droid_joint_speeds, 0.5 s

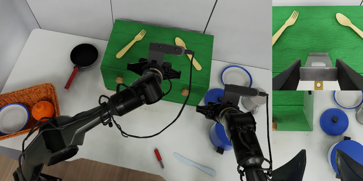R joints 13 78 -61 -10 45 16, 350 -261 230, 53 -1 -85, -1 -100 0, 45. L joints -51 121 -124 43 68 -57, 440 -28 300, 75 0 -66, 0 -100 -1, 50. Camera 12 -48 990, 42 8 -91, 20 -98 0

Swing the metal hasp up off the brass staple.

[0.00, 0.00, 0.00, 0.00, 0.00, 0.00, 0.55, 0.00, 0.00, -0.01, 0.00, 0.01, 0.01, 0.54]
